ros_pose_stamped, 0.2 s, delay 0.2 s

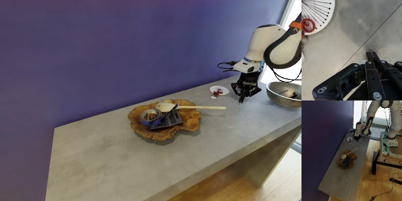R 478 35 16, 0 0 -100, -78 -63 0, 5. Camera 146 739 442, 74 -39 -54, -49 -87 -4
pose: {position: {x: 0.4778, y: 0.0349, z: 0.0163}, orientation: {x: -0.902, y: 0.432, z: 0.000, w: 0.001}}
gripper: {position: 0.0050}

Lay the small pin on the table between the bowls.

pose: {position: {x: 0.4787, y: 0.0338, z: 0.0360}, orientation: {x: -0.902, y: 0.432, z: 0.003, w: -0.002}}
gripper: {position: 0.0000}
